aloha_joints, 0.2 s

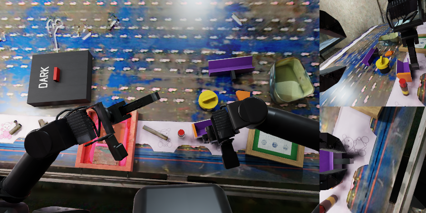R joints -69 -48 92 -111 35 -38 73, 305 -138 59, 0 0 -100, -26 97 0, 38. L joints 0 59 -3 -135 -42 -28 -40, 398 92 288, 53 -69 -49, 3 60 -80, 66. Camera 153 -3 1015, 28 9 -95, 4 -100 -8
[-0.003, 1.023, -0.046, -2.357, -0.740, -0.487, -0.703, 0.64, -1.202, -0.838, 1.608, -1.933, 0.619, -0.667, 1.277, 0.37]

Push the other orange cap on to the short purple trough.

[-0.003, 1.023, -0.046, -2.357, -0.740, -0.487, -0.703, 0.64, -1.232, -0.915, 1.570, -1.961, 0.644, -0.655, 1.260, 0.38]
